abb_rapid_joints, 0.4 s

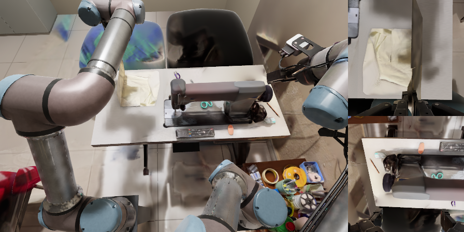R joints 45 -128 111 -95 -71 -40, 371 -336 425, 49 -2 -87, 0 100 -2, 88. L joints 79 -54 55 -89 -90 -11, 745 275 244, -2 0 -100, -1 100 0, 9. Camera 2 41 889, 48 -3 -88, -5 -100 0
T_ROB_R: MoveAbsJ [45.5,-127.7,111.2,-95.5,-71.0,-40.5], vmax, fine, tool0;
T_ROB_R: g_MoveTo 87.5;
T_ROB_L: MoveAbsJ [79.4,-54.2,54.9,-88.9,-90.2,-10.6], vmax, fine, tool0;
T_ROB_L: g_MoveTo 8.6;

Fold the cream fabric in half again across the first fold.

T_ROB_R: g_MoveTo 87.6;
T_ROB_L: MoveAbsJ [76.7,-53.9,56.0,-90.2,-90.4,-13.3], vmax, fine, tool0;
T_ROB_L: g_MoveTo 0.0;
